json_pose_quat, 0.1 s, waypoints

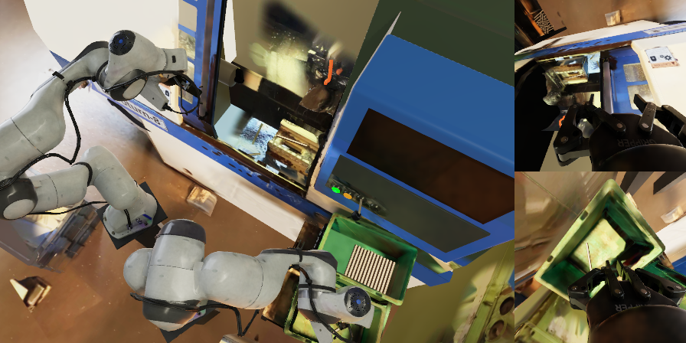R 366 -547 179, -1 0 -100, 22 98 0, 21. L 380 273 477, 43 7 -90, -21 98 -2, 88. Camera 135 -458 1417, 24 34 -91, 82 -58 0
{"right": {"position": [0.366, -0.547, 0.179], "rotation": [0.005, -0.112, -0.994, -0.001], "gripper": 0.021}, "left": {"position": [0.380, 0.273, 0.477], "rotation": [0.226, -0.105, 0.968, 0.012], "gripper": 0.088}}

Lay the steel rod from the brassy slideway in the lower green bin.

{"right": {"position": [0.332, -0.474, 0.209], "rotation": [0.011, -0.120, -0.993, 0.005], "gripper": 0.034}, "left": {"position": [0.380, 0.272, 0.477], "rotation": [0.226, -0.101, 0.969, 0.011]}}
